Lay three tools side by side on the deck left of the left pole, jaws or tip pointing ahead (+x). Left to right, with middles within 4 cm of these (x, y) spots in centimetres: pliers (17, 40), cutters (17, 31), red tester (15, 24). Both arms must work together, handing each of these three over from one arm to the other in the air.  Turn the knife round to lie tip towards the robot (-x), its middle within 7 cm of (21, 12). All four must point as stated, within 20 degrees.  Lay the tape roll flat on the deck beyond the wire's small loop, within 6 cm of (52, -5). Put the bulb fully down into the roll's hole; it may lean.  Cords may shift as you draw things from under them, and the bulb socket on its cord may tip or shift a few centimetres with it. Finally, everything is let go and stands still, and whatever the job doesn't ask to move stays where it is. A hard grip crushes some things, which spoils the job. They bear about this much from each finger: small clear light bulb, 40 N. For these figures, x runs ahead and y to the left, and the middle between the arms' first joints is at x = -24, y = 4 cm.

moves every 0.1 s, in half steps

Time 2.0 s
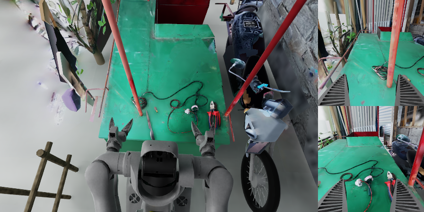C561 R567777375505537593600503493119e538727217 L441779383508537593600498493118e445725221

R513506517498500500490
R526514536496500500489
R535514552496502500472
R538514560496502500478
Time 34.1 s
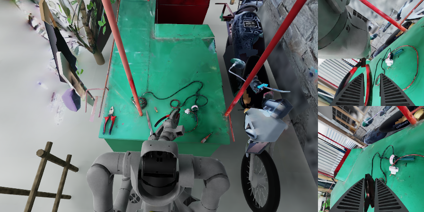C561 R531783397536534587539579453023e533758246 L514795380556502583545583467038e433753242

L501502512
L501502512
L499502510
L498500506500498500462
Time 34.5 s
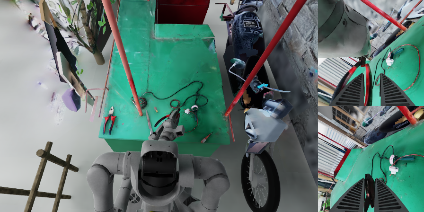C561 R531784397536534587539579453023e533758246 L514795382556502583545583468028e434755243

L498498502500498500462
L500502498498500500483e490500501
L500504498498500500485e490500503
L500504498500500500485
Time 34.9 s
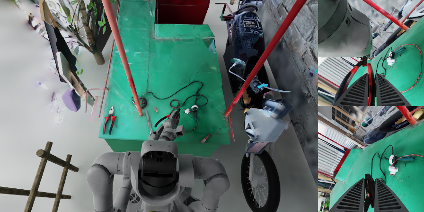C561 R531784397536534587539579453023e533758246 L514795382555502584546583468016e433755243

L500504498500502500485
L500504498
L502504498
L502504498
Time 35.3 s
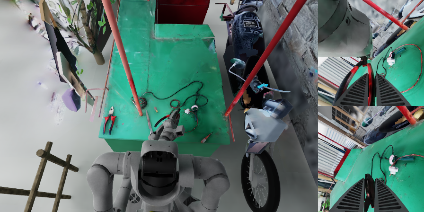C561 R531784397536534587539579453023e533758246 L514795382555502583545583468016e433755244

L502504496
L502504496
L502504498
L502504498
L502504498
R500500500502500500520 L502504496
R500500500502500500520 L502504496
R500500500500500502518 L502504496
R500506498
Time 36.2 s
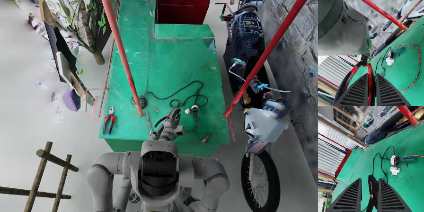C561 R531783397536533587539580454041e533758246 L514796382555503583545583468016e432755244

R500506498
R498506498
R498504498
R509492483
R518482469
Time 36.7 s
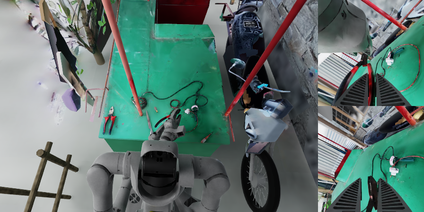C561 R532782395536534587538580453041e535757243 L514796382556502583545583467016e432755243

R533484456498490500500 L482498495496498496490
R547490451496482500500 L465498490492496495490
R545494455496484500500e557446424 L469498488492496495490
R536502466498482500505e548442433 L457498483490496493490
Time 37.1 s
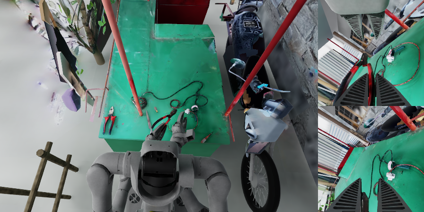C561 R541779388526535590542580457042e548751232 L508796380553505584549579464016e431751240

R536520468494478502505 L441498480485496489490
R536516472494476500500 L434498474483496489490
R517506481498484498500e567468478 L463498482490498495490
R517508481498484500500 L463498482492498495490
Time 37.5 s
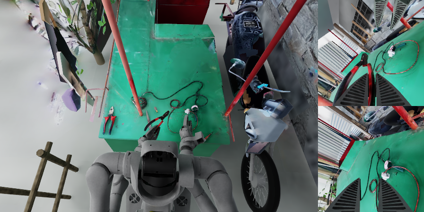C561 R548782384514537592546579461045e564743225 L496796377551510585555572459016e427745235

R533514478496480502500 L445496479487494489490
R532512474496476500500 L436498474483494489490
R517508479496484500500 L463500482490498493490
R517512477494486500500 L463500482490498493490
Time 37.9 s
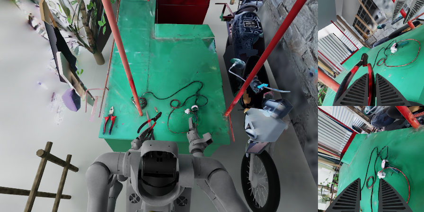C561 R554784381502539592550579465045e582732224 L485795373549514586562564455016e423739231

R533514478492482500500 L445500479485496491490
R534520472490478501500 L434500474483496489490
R512518475492484500500 L461502482490498495490
R510526471488488499505e526450498 L463504482490496495490
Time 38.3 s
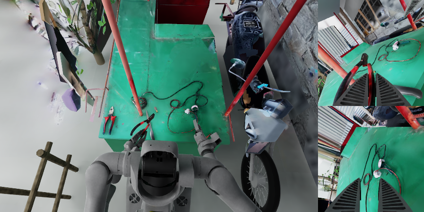C561 R561785378492543590554578467046e595719225 L475795369548518586567556451016e418732228

R527522478486486499505e528446502 L443502482485494491490
R532528472482482499500 L432506476481494489490
R516524475486488499500 L461506482488498493490
R514528475482490497500 L459510491488494493490
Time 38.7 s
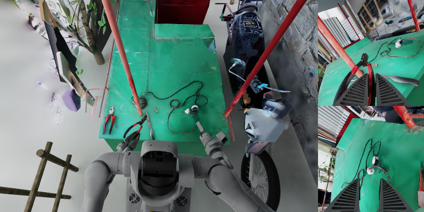C561 R566789375484552584558574465049e601710226 L464795366546523586573546449016e414726226

R529524480478490495500 L440512496483488487490
R525526476480490495500 L444512496483488487490
R523530477476492496500 L452518509483484485490
R531532478467492492500 L451522525481478483490
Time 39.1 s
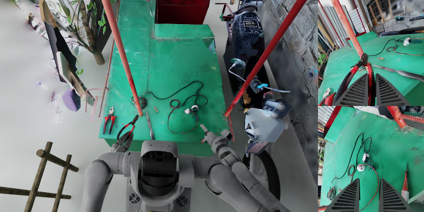C561 R573793371482566573562565457049e607706231 L452797367539528588583531453016e413723226

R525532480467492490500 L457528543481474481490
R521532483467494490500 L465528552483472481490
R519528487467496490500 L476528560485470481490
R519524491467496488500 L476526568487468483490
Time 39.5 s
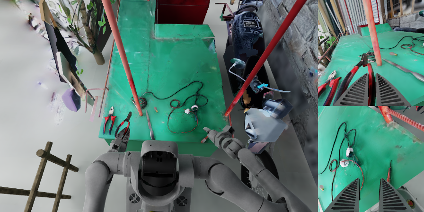C561 R579799368486583554568548444049e616705243 L446804377525535590594514468016e418729227

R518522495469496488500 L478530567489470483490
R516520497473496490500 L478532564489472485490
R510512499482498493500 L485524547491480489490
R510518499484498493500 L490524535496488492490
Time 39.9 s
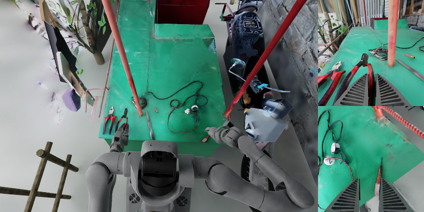C561 R582804366491592538571532437049e622706257 L442810387514539591599504483016e424740231

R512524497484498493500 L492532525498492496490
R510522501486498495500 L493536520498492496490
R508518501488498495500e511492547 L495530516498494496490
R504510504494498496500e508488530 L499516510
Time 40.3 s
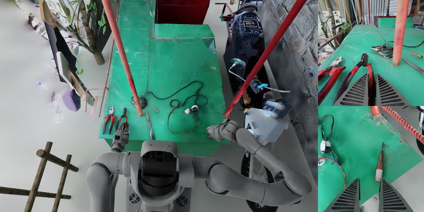C561 R585807366494596529573524436049e624706266 L441815391511540591599501487016e426745235

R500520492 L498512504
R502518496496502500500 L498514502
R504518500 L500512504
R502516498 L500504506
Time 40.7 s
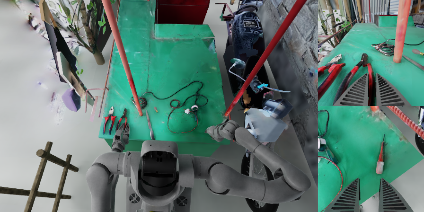C561 R584810366494596527573522435049e625706269 L441818391511541591599501488016e426746236

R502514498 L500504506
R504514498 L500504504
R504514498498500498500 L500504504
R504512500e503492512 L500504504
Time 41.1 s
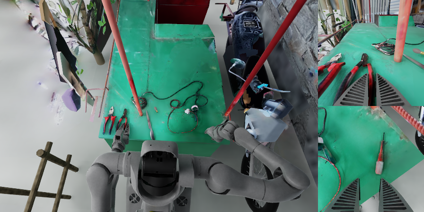C561 R585812366495596526573522435049e625706270 L441819391511541591599501488016e426747236

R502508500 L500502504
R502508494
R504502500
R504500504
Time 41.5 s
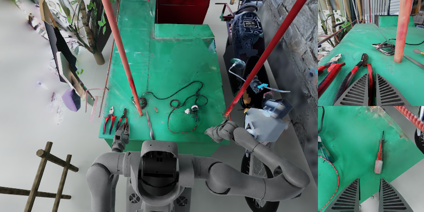C561 R585813365495597525573521435049e625705271 L441819392511540591599501488016e427747237

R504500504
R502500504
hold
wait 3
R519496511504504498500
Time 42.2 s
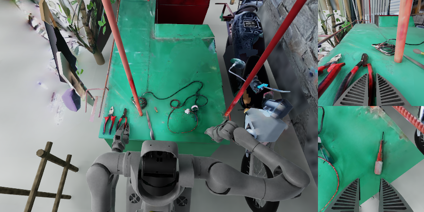C561 R585813366495596526573521435049e625705271 L441819392511540591599501488016e427747237

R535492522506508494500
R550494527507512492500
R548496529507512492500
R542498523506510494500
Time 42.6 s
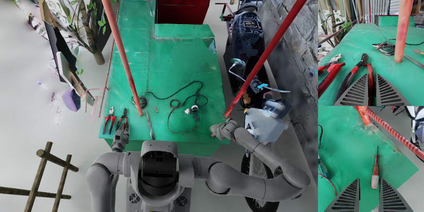C561 R594812371503595531569521431049e625705270 L441819392511540591599501488016e427747237

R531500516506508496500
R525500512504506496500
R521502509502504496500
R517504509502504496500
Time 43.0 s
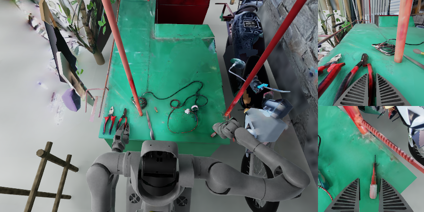C561 R599812374507594534567521429049e625705270 L441819392511540591599501488016e427747237

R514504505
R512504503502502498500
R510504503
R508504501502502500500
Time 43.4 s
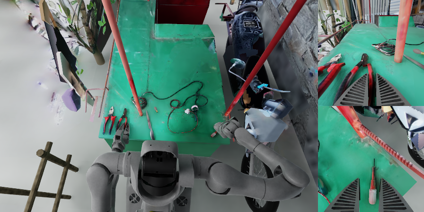C561 R602812376509593535566521428049e625705271 L441819392511540591599501488016e427747237

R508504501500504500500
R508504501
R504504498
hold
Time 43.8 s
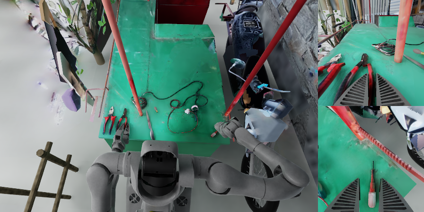C561 R603812376509593535565521427049e625705271 L441819392511540591599501488016e427747237

hold
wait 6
R498514494500500498483 L500500500500500500517
R498526492502500498483 L500500500500500500517
R496524496502500498488 L500500500500500500516
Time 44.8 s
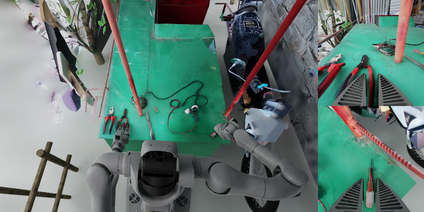C561 R603816375510593535565521427030e625706271 L441819392511540591599501488029e427747237

R498522498 L500502500500500500505
R498520502 L500492496
R500518504 L500482494
R500510504500500500474 L501466488
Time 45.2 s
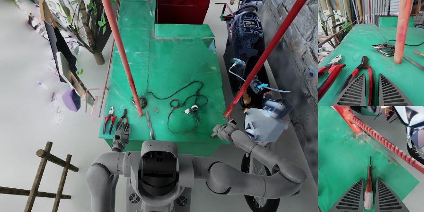C561 R602819375510593535565520427019e625706272 L441817391511540591599501488031e427746235

R500502502502500500474 L501456484
R500500502502500500490 L503454480
R500500500500500498490 L503460480
R502500502500500498490 L503468480
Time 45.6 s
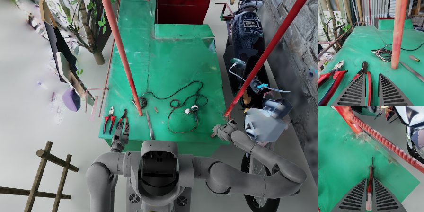C561 R602820375510593535565520427011e625706272 L441808388510540591599501488031e427740231

L503474484
L503480488
L505484490
L503486492
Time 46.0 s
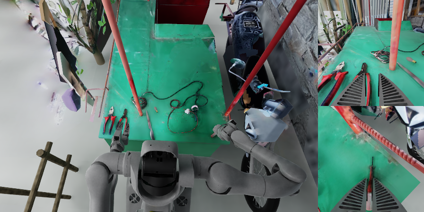C561 R602820375511593535566520427011e625706272 L442805386511540591599501488031e428737229

L501488492
L502488494
L502488494
L502488494
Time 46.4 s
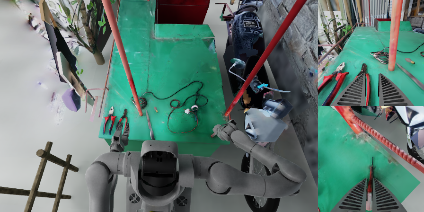C561 R602820375511593535566520427011e625706273 L442803384511540591599501488031e428735227

L502490494
L502492496
L502496500
L500496500
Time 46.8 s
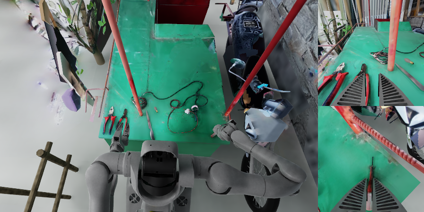C561 R602820375511593535566520427011e625706272 L442802384511540591599501488031e428734227

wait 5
R500488502 L512498493502504506500
R500474502 L523498487507508510500
R490450503504498502490 L531498482511510513508
R482434505506498504490 L535498478513512517508
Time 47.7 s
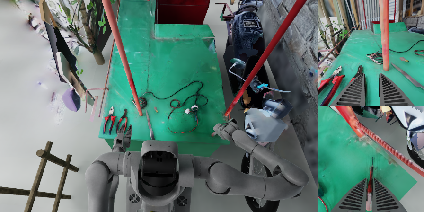C561 R601813375510593537566521428011e625705269 L447801381513536592598509483035e427732226

R480434503506498504490 L535496478513512515505
R460450501516496507490 L540496473513514517507
R440464496527494512490 L546496471515516519507
R457478493521496511490 L535496478513512513500
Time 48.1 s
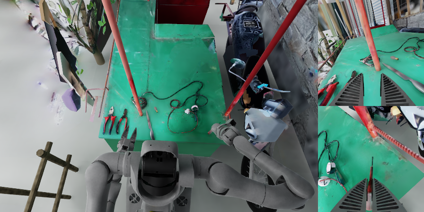C561 R592804375503587548567534434011e623703259 L455801376518529594594523475042e425730225

R457482489521498511490 L537496480513512513506
R441478492527496512490 L547494477515514519506
R457482491519496509490 L535494482511510513500
R459482493519496509490 L535492482513510513507
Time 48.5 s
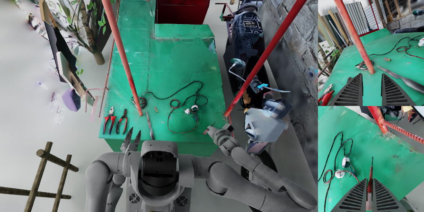C561 R582800374495579561566548443011e619701249 L462800372522523595589536471047e424730225

R441480494527496512490e470504444 L547490479517512519506
R456484495521498509490e475508455 L539492486513510513500
R458472509523498509490 L535490490511510513500
R438474508527496512490 L543486487515512517500
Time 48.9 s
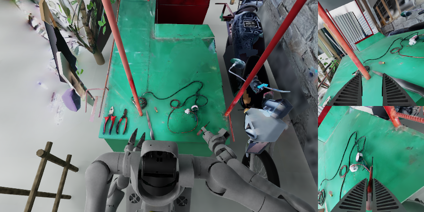C561 R571798372487567573564562454011e615701241 L470798369527518595581549468050e424731226

R446480505521496511490 L537488488515508513500
R446478509521496509490 L535488490513508513500
R437480512523496511490 L540486492515510515500
R435478516523494511490e500536508 L540486492515508515500
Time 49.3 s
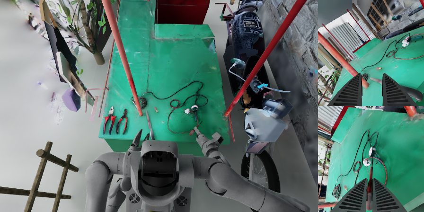C561 R558795372480555581560572465011e615704241 L477796367531512594573561469050e424733227

R435478522523494511490e503548516 L542486493515508513500
R436476528523496511490 L540484496515508513500
R432474532525496508490 L540484496515508515500
R460476529518498505490e492550506 L526488496509504509500
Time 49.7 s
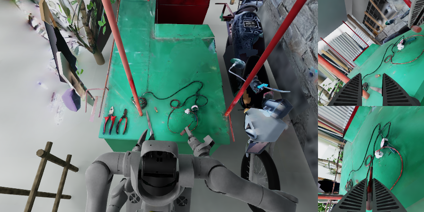C561 R545794374474544586555580476011e615714245 L484794366535506593564571471050e425735228

R464470538518498505490e475558490 L524490497508504507500
R441484526517496509490 L534488496513506513500
R434476536521496509490 L538488496515508515500
R462476532516498505490 L522494499509504509500
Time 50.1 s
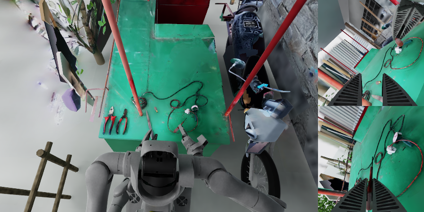C561 R534792377470534589551585485011e609727242 L491791365539502592557578475050e426736228

R464480530514500507490 L528498502507504510500
R449488519512498507490 L540498503509504511500
R453486525514498507490 L538496506511504509500
R463486522512498505490 L530498506508502507500
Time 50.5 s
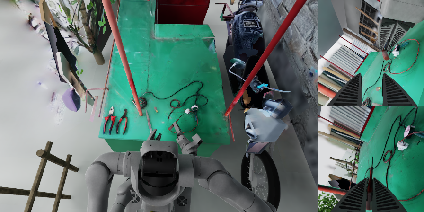C561 R525791380468525591547588493011e601736240 L498791365542499591551583478050e428739230

R471490516508498505490 L524498504506502506500
R475490512506498504490 L520500505
R477494509506498504490e471522492 L518504507
R480494507506500504490e473520492 L514504507
